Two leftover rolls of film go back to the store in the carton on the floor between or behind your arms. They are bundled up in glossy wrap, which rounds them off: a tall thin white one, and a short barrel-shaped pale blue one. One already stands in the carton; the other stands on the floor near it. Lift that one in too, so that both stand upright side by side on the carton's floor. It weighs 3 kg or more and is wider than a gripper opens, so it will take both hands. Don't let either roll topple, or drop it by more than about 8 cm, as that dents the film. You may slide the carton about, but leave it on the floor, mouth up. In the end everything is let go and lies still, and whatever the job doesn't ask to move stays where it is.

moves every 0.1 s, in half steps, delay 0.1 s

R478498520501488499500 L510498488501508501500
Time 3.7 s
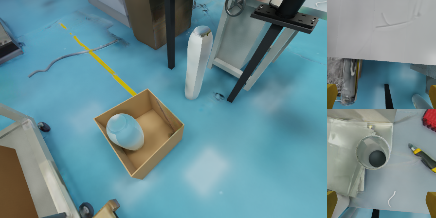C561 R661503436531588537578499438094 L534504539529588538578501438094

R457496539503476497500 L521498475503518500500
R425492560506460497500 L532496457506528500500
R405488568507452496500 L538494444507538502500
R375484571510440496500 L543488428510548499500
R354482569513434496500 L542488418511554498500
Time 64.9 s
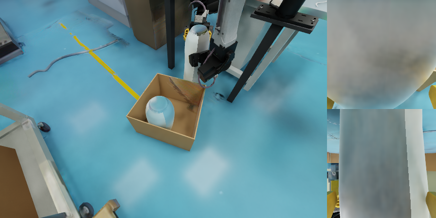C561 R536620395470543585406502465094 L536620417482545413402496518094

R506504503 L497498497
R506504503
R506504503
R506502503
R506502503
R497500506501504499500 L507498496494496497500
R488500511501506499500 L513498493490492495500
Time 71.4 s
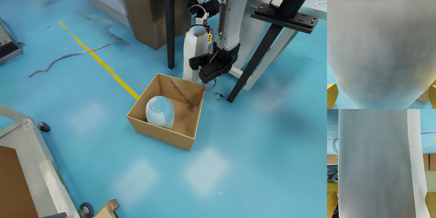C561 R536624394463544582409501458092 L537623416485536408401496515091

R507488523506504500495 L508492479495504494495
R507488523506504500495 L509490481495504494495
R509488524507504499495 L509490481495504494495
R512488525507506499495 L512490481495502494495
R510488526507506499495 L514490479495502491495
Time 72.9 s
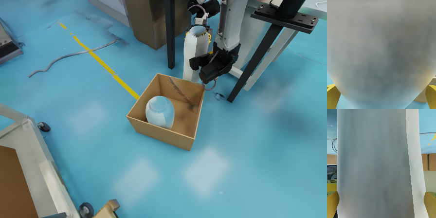C561 R536624394463544582409502458092 L536623416484535408401497515090

R519488548514510498500 L520482463491504490500
R520482557518512499500 L530472459486504485500
R521474565523512501500 L539464454484506482500
R515456570531512507500 L536448448475510482500
R512440576536512513500 L536432442470516482500
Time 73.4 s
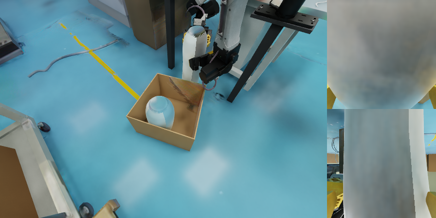C561 R536624394463543582410503457094 L535623415482535408402495517094

R505424577542510519495 L532420441465520483495
R500408576547510525495 L531406439461524481495
R498396575547512525491 L529394440461524484495
R498384575546512526491 L527384440460526483505
R497374576545512529491 L524372440460528483500
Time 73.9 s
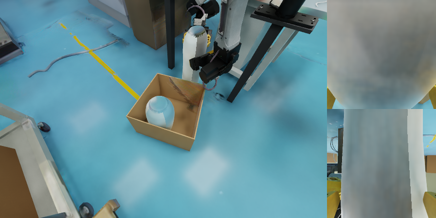C561 R536624393463545581410505456086 L535623415483535408402495517094

R495362580547512533491 L520360441458530481500
R489352580551512538491 L514348441454534482500
R482340581555512542491 L507338439450538484500
R477328581559512546491 L500326441445542485505
R474318584562512549493 L497318440443544485500
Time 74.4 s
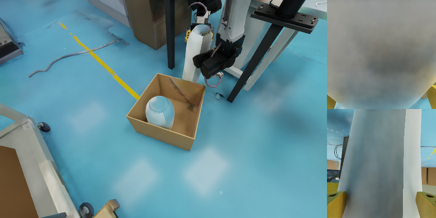C561 R539621392469555578410510457070 L538619416488543411401494510090

R471308586564510552495 L494312440438548483500
R471304586566508554500 L494308440436548483500
R469296591567508555500 L492300444436548483500
R468290592570510555500 L491292446433550483500
R466276596568510557507 L488278449431550484500
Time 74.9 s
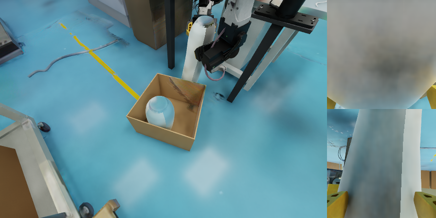C561 R540612392472557577409511459068 L539610416488545411401493510090

R463264596565510559500 L488266449427552483500
R456256597568508562500 L481256450424556483500
R456246600572512561500 L482248454423554484500
R456230600571512563500 L484232453419554479500
R453222600572512564500 L479226454419554477505
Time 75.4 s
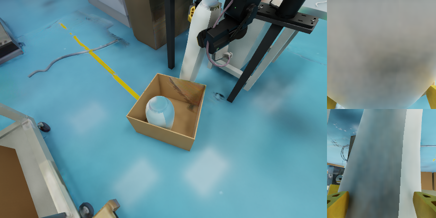C561 R540596394473559576409510460067 L540594418487545411401490509089

R451200594568514562500 L480212448415556475500
R440184582563512572500 L465226453425556477505
R500500500500500500514 L500500500500500500505
R500500500500500500500 L500500500500500500500
R531550493500498473492 L497510500506498503505
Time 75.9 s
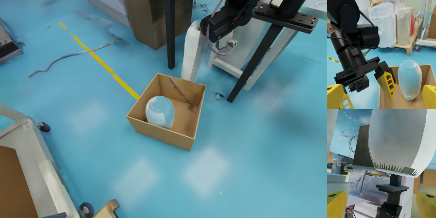C561 R544590399481557580408518465076 L542561410477520405403506525080

R525500507506498483491 L499452493489506488500
R467488487498496515493 L502466493491506490505
R461484487499494517500 L500480494493504495500
R462484488499494517500 L502478493493504493505
R461484487501494518500 L502480493493504493500
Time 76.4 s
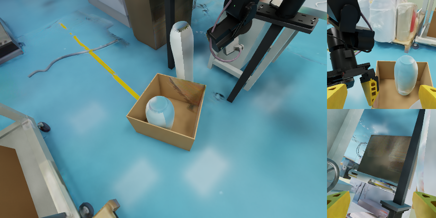C561 R552595400492559580412534467066 L541562411478521405403504523072

R466482490502494514500 L500482494495504494505
R468482492502496514500 L502486496496502496500
R473484492501496513500 L500490497
R485490495501498507500 L501496499
R493496498
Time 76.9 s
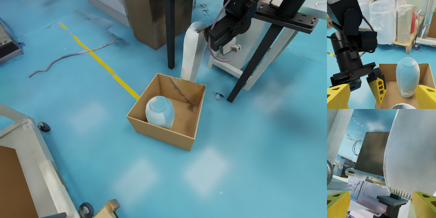C561 R548594399487558580411528465066 L542560410478520405403507524067

hold
hold
hold
hold
hold
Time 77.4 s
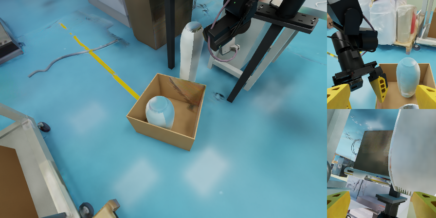C561 R548593399485558580411527464066 L542559410478519405403508524067

hold
hold
hold
hold
hold
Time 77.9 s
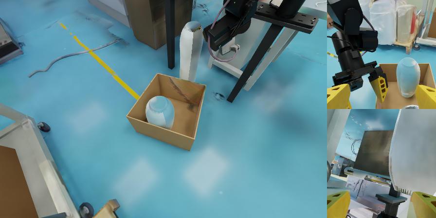C561 R548593399486557581411527464066 L542559410478519405403508524067

hold
hold
hold
hold
hold
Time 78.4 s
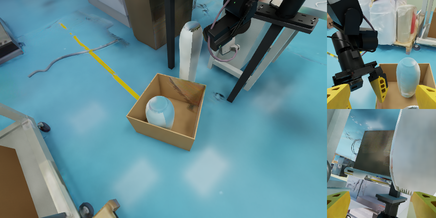C561 R548593399486557581411527465066 L542559410478519405403508524067

hold
hold
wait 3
R492502494497502506529 L495512510500498503528
R479504486497502511529 L491522517501496504528
R466506477496504520513 L480542532504492513513
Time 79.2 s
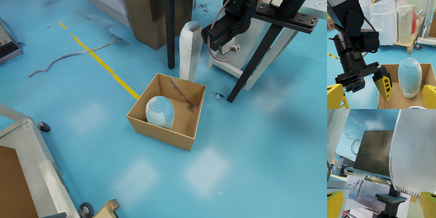C561 R547593398485558580410526465087 L543558410478519404404511524087

R457508474496504525500 L470564544508490520500
R449510468496504531500 L466578555510486526500
R441508465496504537500 L465580559509484527500
R441512468497504535500 L464584558509486524500
R444516475499504534500 L459588553512490525500
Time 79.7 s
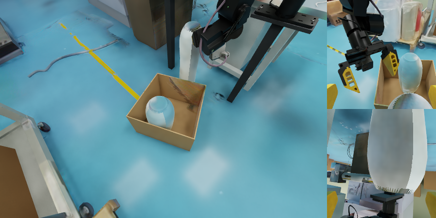C561 R536595392477558578406508467094 L539571418486520403401504516094

R462512486500504524500 L466564540509494519500
R477522502505502514500 L471564527511500506500
R484532512507502510500 L472574517516506499500
R489530515508502506500 L478570515514506498500
R491532522508502503500 L488574514520506490500
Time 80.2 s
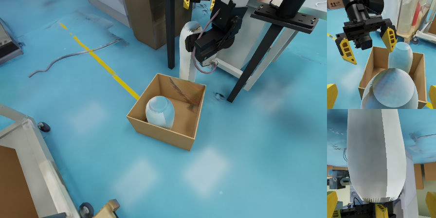C561 R531600390473556578405498468094 L534583423484526405401494515094

R483534526507504505500 L489584518526506490500
R488528525507504502500 L488576519523506490500
R490530525509504498500 L488580522529506487500
R486534526506504500500 L486586526533508486500
R486530523 L485574525530506491500
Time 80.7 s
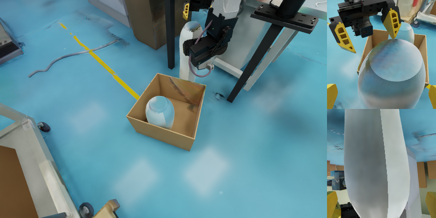C561 R528608393474555580404497472094 L534596425482539410402496518094

R493524525506500497500 L486572526527506491500
R495518521506498497500 L489566526524506494500
R495516521506498497500 L486564526524504497500
R499512520507498496500 L486554523520504498500
R501510518507500496500 L483548523518502499500
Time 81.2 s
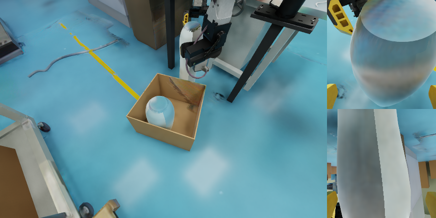C561 R526613397475555580404495473094 L535608428482554417402499520094

R499508517506500497500 L485540522514502501500
R498508515 L484534521513502502500
R498504513 L485526516510502502500
R501504513506498497500 L482526516510502502500
R500506511 L481526518511502503500
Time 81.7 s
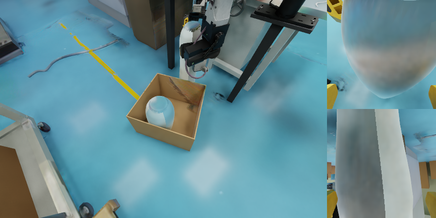C561 R526614398475555580404496473094 L535613430483558420402500521094

R502506514506500497500 L482528519511502503500
R502506514506500497500 L484526518510502502500
R501504513 L479522516507502505500
R498502510 L478516515505502506500
R501500510 L480512513505500506500
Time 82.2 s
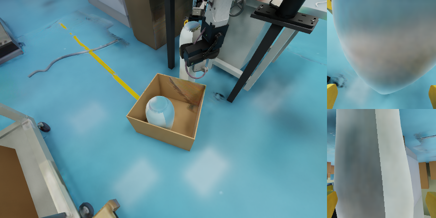C561 R526615399476555580404497473094 L536616430483560422402501522094

R501500510 L480510513505500506500
R501500510 L477510513505500506500
R501500510 L478508512505500506500
R502500509 L483506511504500504500
R503500506 L486504508
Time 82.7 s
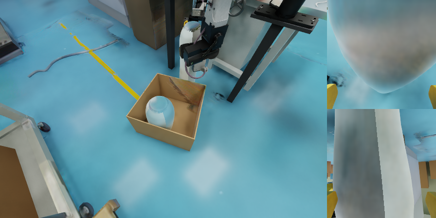C561 R526615399475554581404497473094 L535616431483561423403500522094

L486502508
L488500505
L494500503
hold
hold
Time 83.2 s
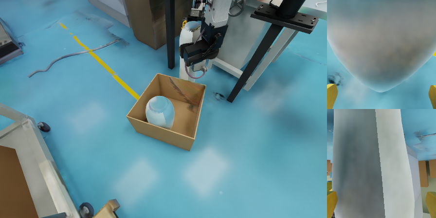C561 R526615400475553581404497472094 L534617432481562424403499523094

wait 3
R520510501502500493500 L497500494494500503500
R535520503503500486500 L496500487490502504500
R534518501502500487500 L495498488490502504500
R521516505502500493500 L498494477483502505500
R504514504 L501492466476502506500
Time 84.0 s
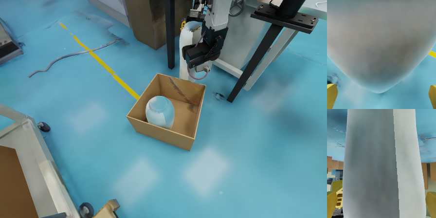C561 R529617401479552582404504473094 L532618431481561423403499523094

R500512511 L497494462476502509500
R498506515 L496490460477504510500
R499502514 L499488469483502511500
R501500513 L500488473487502509500
R499498514 L501490472488500508500
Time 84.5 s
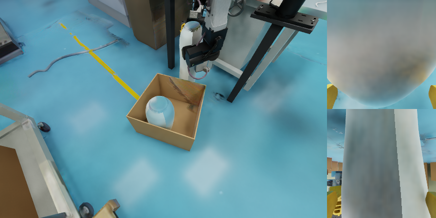C561 R529619403478553582404502472094 L532618427479552417403499524094

R501498513 L502492476491502505500
R504496516 L501492480493502507500
R506494519503502497500 L505490482491502505500
R509492522506504497500 L507488480490502504500
R510492523506506497500 L508488479490502504500
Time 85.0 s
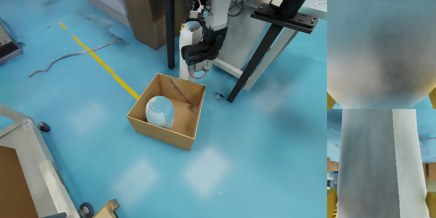C561 R528620404477553582404502471094 L531618425479550416403499524094

R510494520506506497500 L505492482493502504500
R508494517504504499500 L505494485493502504500
R509494516 L506494486494502503500
R509494516504504499500 L506492486493504501500
R509494516504504499500 L506492486493504501500
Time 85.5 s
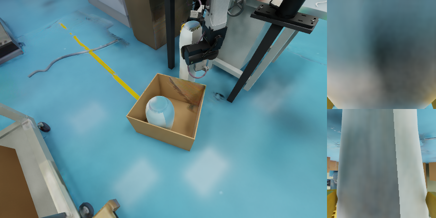C561 R528619405477552582404503471094 L531618424478548415403499524094

R509494516504504499500 L505492487493502501500
R509494516504506499500 L503492489494502500500
R511494517504506499500 L503492492
R511494517504506499500 L503492492
R511494517504506499500 L505492493
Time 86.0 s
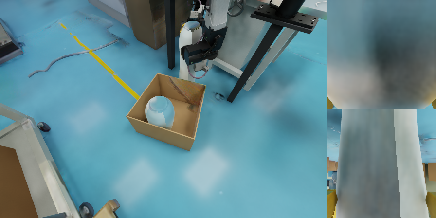C561 R528620404477553582404503471094 L531618424477548415403498525094

R511494517503506500500 L503492494
R511494517504506499500 L503492494
R511494517504506499500 L503492494
R511494517504506499500 L503494494
R511494517504506499500 L503494494
R509492519504506499500 L503494494
R509494519503506500500 L503494494
R509494519504506499500 L503494494
R513492526507508499500 L503490489493502501500
R516490532508510500500 L505486485490504501500
R518488538511510500500 L505482482489504500500
R521486543514512501500 L505478479486504499500
R523474555521514502500 L505468473480508502500
R524462565528516504500 L504456469473510503500
R518438576539518510500 L502436463463514507500
R511414583549518518500 L496414457451518509500
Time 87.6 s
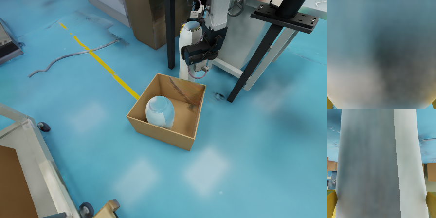C561 R528620404476553582405503470094 L531618423477548415403498525094

R503392586557520524495 L492396456444520513495
R499370591565522530495 L488378454436524516495
R496354590566522534491 L485364457436526516495
R492336592571522538491 L482350457433528518505
R492324592572522540495 L482338457431528517500
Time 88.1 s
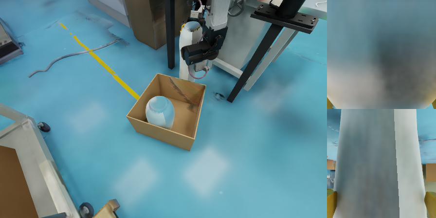C561 R527619404476553581405504469091 L531617423477547415403498525094

R490314590573522539495 L481330455428528517500
R492314589573522539495 L484330453427530512500
R495318586573522539505 L485334451429530511500
R496326585573522539500 L488340449429530508500
R498330581575520537500 L490346447430532507500
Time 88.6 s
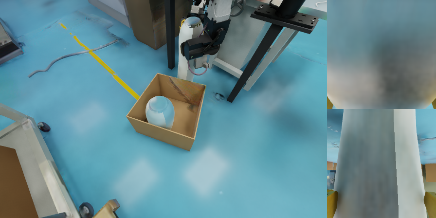C561 R527613403475554580405503468090 L530611422477546414403495524094

R497338579575520540500 L491354446432532508500
R495344578575518540500 L491358443433534507500
R491350573573516541500 L488366440435534506500
R490352572572514543500 L487368439435536506500
R488354570570512544500 L487372439435536506500
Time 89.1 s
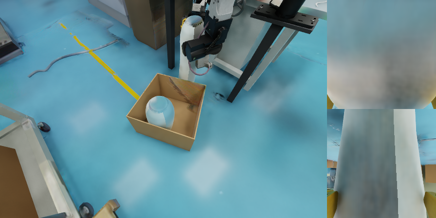C561 R528612400476554581405505468090 L532609420478545413403496523094

R486358570569512543500 L487374439436538504500
R487360569568512541500 L490376439436538501500
R487362569566512540500 L491378437436538499500
R487366569566510540500 L493382436438538497500
R484368569565510541500 L491384437438540497500
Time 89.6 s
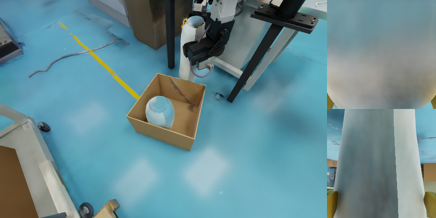C561 R529611398474553581406505467090 L532608417478544413403495522094

R483374570562510541500 L491390440441540497500
R484380572561510539500 L494396440442540496500
R487388574561510537500 L494402443444538495500
R487394574559510535500 L495408445444536492500
R488402579561508534500 L495414447445536493500
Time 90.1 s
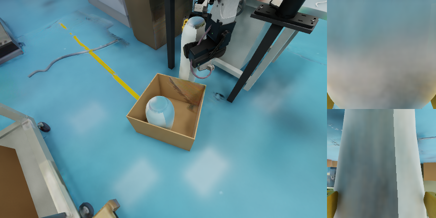C561 R529611396474553581406504467090 L533608415478542412403494522093

R489408580561508534500 L497420449447536492500
R492416583564508531500 L498428450449536492500
R495420583564510528500 L499432452448534491500
R499430585561510525500 L502440452452532489500
R505438585558510522500 L505446452455530490500
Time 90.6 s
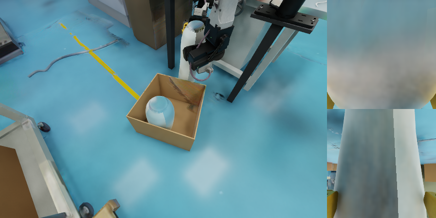C561 R529615395475555580405502468089 L533611414476540412403494523092

R505440582556508519500 L503462462466524490505
R500500500500500500505 L500500500500500500500
R500500500500500500500 L500500500500500500500
R498488507 L497488497
R500488508 L499488496
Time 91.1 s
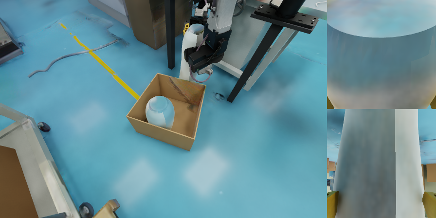C561 R530617396476554581405503470087 L534612415478540411403494522090

R503494506501500501514 L499494501497500497514
R508502503501500501508 L500502503493498495505
R508508503501498501505 L500514508492500497500
R510512505503496500500 L502532517494496503500
R514522506503492497500 L503548519497496503500
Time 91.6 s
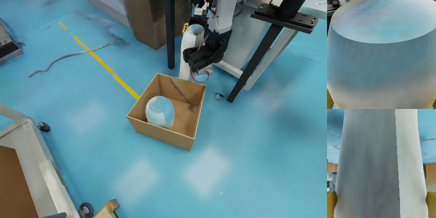C561 R529618396473553580405499469094 L532611413474531409404497527094

R518530505505488493500 L506564521499492501500
R522542507503484489500 L508574520499492499500
R527552508502482482500 L510580520503488497500
R535546509502484476500 L518568516509486495500
R535548511504484472500 L519572515516482494500
